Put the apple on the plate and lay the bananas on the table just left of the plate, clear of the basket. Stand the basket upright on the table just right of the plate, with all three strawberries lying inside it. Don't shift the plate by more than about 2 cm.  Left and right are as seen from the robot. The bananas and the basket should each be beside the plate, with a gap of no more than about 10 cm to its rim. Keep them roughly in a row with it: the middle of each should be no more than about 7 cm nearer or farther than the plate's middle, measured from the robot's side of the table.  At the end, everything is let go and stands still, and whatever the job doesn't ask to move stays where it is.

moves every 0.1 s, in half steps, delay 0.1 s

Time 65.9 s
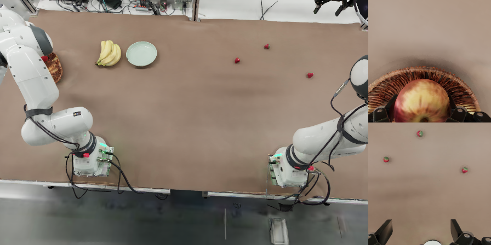C568 R652662438496599489599502490084e643614330 L277772471501600498593500536070e347655390

L502478504
L504450500
L506422498
L510406491
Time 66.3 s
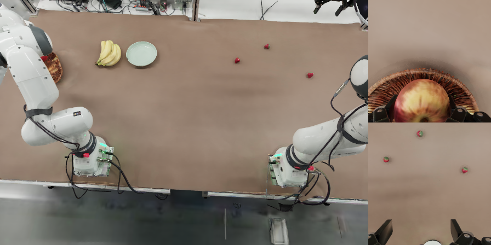C568 R652662438496599489599502490084e643614330 L277770472500600500593500536070e347655389

L513398483
L511422477
L508450473
L508476471494500502490
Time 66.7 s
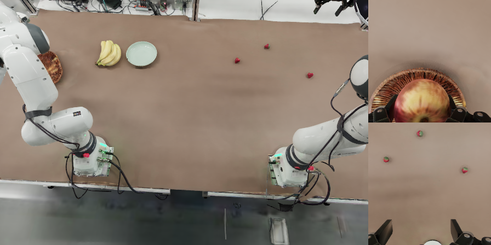C568 R652662438496599489599502490084e643614330 L277759474501600503593498536070e348650387

L508490469492500502490
L508494469492500502490
L508490473492500502490
L507488476492500502490
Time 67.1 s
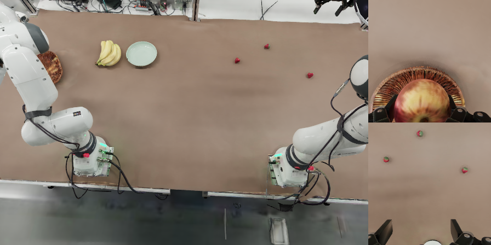C568 R652662438496599489599502490084e643614330 L277758474502600502593497536070e348649386

L507488476494500502490
L507488476494500502490
L507488476494500502490
L507488476494500502490
L507488476494500502490
L507488476494500502490
L505488480494500502490
L505490486
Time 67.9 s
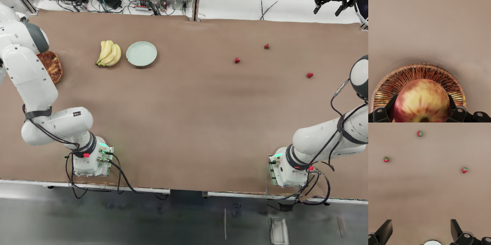C568 R652662438496599489599502490084e643614330 L278758472501600501593498536070e349648386

L504494492
L502496494
L502498494
L500498494
L500496494
L500496494
L500496494
L500496494
L500496494
L502496494
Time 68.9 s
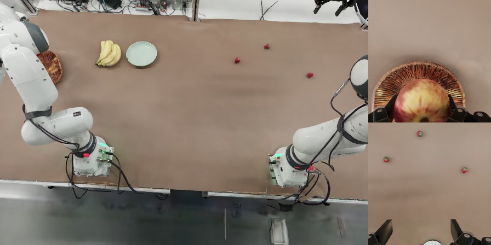C568 R652662438496599489599502490084e643614330 L278757471501600501593498535070e349647385

L502496496
hold
hold
hold
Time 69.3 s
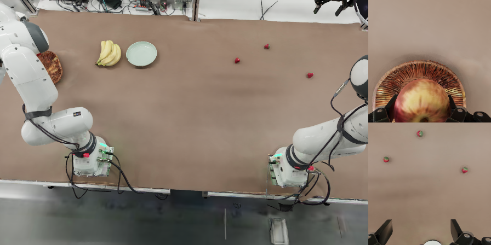C568 R652662438496599489599502490084e643614330 L278757471501600500594499535070e350647385

hold
L542492501
L584484505500502502490
L635476510500506502490
L669468514502510502490
L685464513504512502490
